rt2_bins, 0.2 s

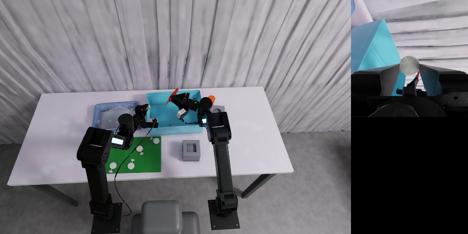R 545 -42 205, 30 94 13, 8 12 -99, 26. L 492 93 197, 88 -44 -16, 8 -18 98, 35. Camera -165 -30 1096, 55 -3 -83, -3 -100 1

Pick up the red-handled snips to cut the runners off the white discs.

0 128 128 128 128 128 128 179 130 139 125 131 137 132 255
